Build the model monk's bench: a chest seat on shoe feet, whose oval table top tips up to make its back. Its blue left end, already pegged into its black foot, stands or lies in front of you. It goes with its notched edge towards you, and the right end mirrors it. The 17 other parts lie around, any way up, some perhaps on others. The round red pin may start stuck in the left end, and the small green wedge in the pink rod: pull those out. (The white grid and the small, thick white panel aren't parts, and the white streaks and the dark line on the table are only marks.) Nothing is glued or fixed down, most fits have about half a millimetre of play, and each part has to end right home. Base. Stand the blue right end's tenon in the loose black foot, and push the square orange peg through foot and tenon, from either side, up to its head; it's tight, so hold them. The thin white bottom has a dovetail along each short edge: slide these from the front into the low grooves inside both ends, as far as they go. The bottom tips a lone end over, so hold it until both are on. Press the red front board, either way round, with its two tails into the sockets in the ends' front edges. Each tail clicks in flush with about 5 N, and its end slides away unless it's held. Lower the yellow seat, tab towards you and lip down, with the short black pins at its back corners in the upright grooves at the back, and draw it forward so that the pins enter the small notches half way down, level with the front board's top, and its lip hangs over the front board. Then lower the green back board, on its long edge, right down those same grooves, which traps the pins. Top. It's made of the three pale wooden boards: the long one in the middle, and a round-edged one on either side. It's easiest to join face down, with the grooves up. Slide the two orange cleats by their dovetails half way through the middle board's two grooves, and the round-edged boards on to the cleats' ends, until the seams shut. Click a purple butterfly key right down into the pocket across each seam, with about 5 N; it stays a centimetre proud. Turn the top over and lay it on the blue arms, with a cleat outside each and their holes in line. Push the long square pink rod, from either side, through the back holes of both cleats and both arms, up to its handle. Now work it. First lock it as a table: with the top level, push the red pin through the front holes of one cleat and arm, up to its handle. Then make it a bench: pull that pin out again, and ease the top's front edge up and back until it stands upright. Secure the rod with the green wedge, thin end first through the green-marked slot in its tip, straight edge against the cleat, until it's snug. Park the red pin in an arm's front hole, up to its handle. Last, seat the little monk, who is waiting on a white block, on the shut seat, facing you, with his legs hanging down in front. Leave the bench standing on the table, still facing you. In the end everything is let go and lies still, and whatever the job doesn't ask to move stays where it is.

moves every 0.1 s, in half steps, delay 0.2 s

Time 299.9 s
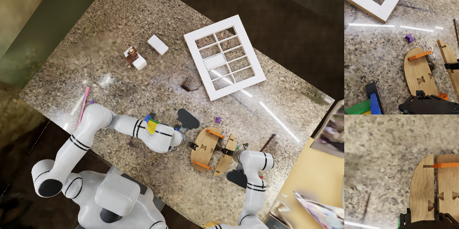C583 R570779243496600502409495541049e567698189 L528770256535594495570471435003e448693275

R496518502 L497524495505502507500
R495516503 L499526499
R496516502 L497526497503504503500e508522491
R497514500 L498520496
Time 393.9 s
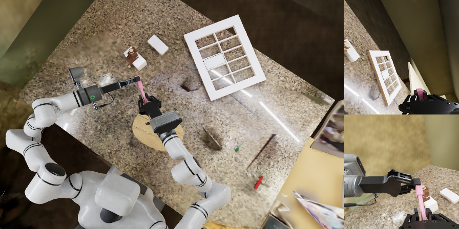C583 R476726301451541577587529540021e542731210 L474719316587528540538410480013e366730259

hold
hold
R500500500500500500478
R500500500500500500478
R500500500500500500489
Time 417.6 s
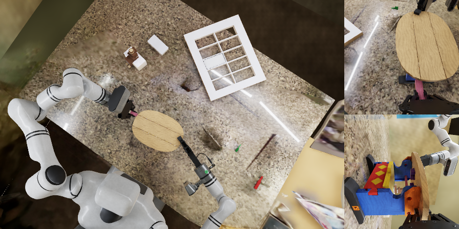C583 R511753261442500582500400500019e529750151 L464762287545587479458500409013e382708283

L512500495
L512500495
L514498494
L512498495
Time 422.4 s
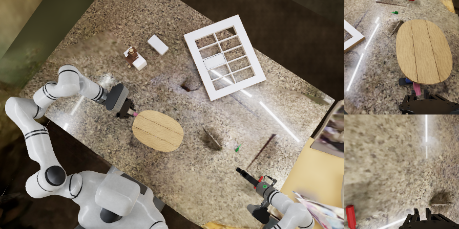C583 R581773224468589533429454554019e569705163 L463755287545587480458501409022e382704284

R564512479480496480500 L500504500
R553508486486496482500 L500504500
R550506489486498482500 L500504500
R554510481483498483500 L500504500
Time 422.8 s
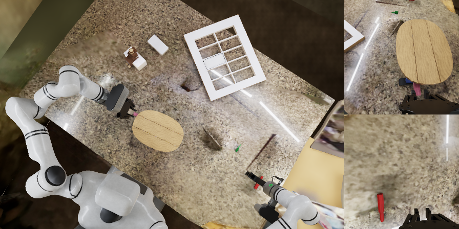C583 R592776219479596521422471556019e570701170 L464755287545587479458500409022e382704284

R550508489486496482500 L500504500
R527504497492498491500
R521504497494498492500 L500502500
R525506493492498491500
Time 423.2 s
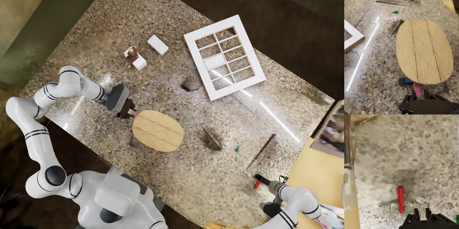C583 R602778216490599510419486556019e570699175 L464756287545587479458500409022e382704284

R524506494494498492500 L500502500
R520504496494498495500
R515504498494498495500
R513504501497500495500
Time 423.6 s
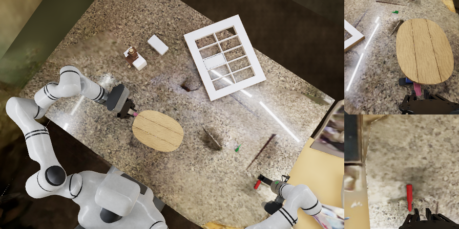C583 R607779214495600505417493556019e570698178 L464756287545587479458500409022e382705284

R513504498497500495500
R512504495496498496500 L501500499
R513504498496498496500 L501502499
R507502501
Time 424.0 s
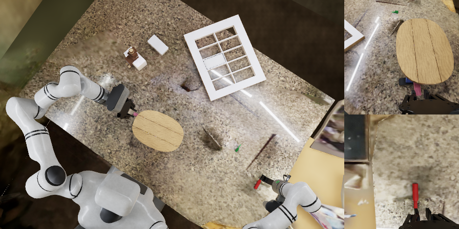C583 R610780213499600502416498555019e569698180 L464756287545587479458500409022e382705284

hold
hold
hold
hold
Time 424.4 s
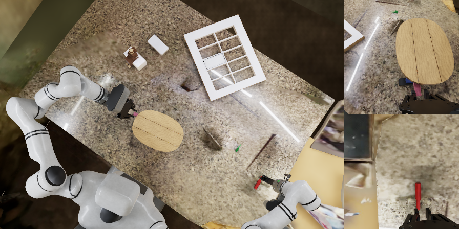C583 R611780213500600500416500554019e569698182 L464756286545587479458500409022e382705284

R501506501
R501512501
R500512500
R499512499
R499514499
R499514499
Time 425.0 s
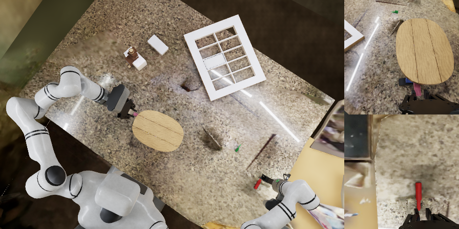C583 R611782213501600501416500555019e569699182 L464756286545587479458500409022e382705284

R499514499
R499514499
R497514500
R500514500
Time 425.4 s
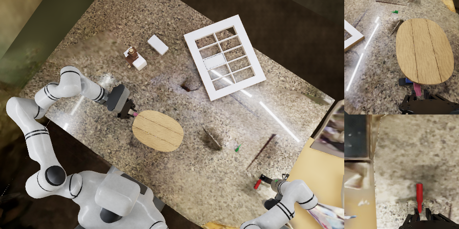C583 R611784213500600501416500554019e569700181 L464756286545587479458500409022e382705284

R500514500
R500512500
R499512501
R499514499
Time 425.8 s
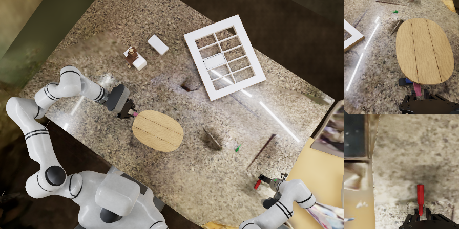C583 R611787213501600500416500555019e569701182 L464756286545587479458500409022e382705284

R500514497
R500514497
R500516500
R500514500
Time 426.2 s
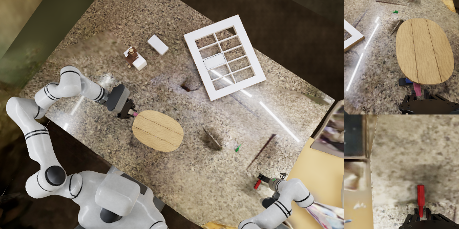C583 R611789213501600501416500555019e569703182 L464756286545587479458500409022e382705284

R500506500
hold
hold
hold
